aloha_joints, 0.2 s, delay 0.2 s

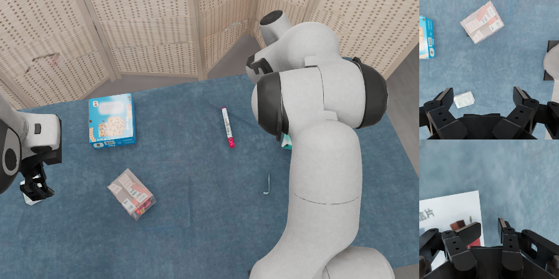R joints -5 44 -11 -97 -26 128 -4, 584 -494 14, -26 -42 -87, -52 -70 49, 28. L joints 0 -40 -1 -154 0 112 45, 328 248 293, -2 0 -100, -100 0 2, 85. Camera 9 -48 999, 42 -9 -90, -20 -98 0
[0.006, -0.695, -0.012, -2.683, -0.004, 1.962, 0.784, 1.00, -0.090, 0.772, -0.187, -1.698, -0.460, 2.237, -0.069, 0.33]

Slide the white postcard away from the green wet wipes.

[0.006, -0.695, -0.012, -2.683, -0.004, 1.962, 0.784, 1.00, -0.023, 0.730, -0.159, -1.747, -0.441, 2.172, -0.007, 0.33]
